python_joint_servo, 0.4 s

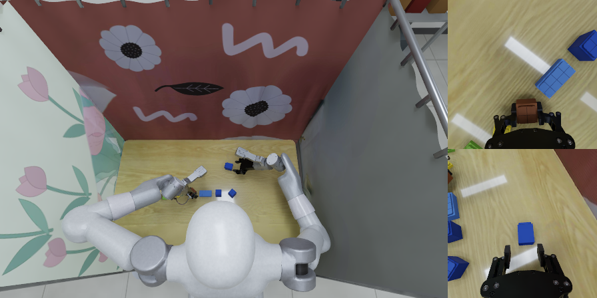R joints 23 29 -30 -85 -2 29 62, 457 -63 72, 19 68 -70, 96 -27 0, 43. L joints -67 60 102 -116 -88 48 23, 329 173 41, 20 -19 -96, -71 -71 0, 31. Camera 13 -3 1288, 41 1 -91, 0 -100 -1
right.servo_j([0.408, 0.502, -0.525, -1.484, -0.029, 0.504, 1.075])
right.gripper.move(0.043)
left.servo_j([-1.176, 1.043, 1.786, -2.020, -1.535, 0.835, 0.399])
left.gripper.move(0.031)

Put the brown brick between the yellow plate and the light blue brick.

right.servo_j([0.460, 0.471, -0.585, -1.396, -0.024, 0.461, 1.050])
right.gripper.move(0.045)
left.servo_j([-1.141, 1.027, 1.814, -1.978, -1.485, 0.792, 0.371])
left.gripper.move(0.017)
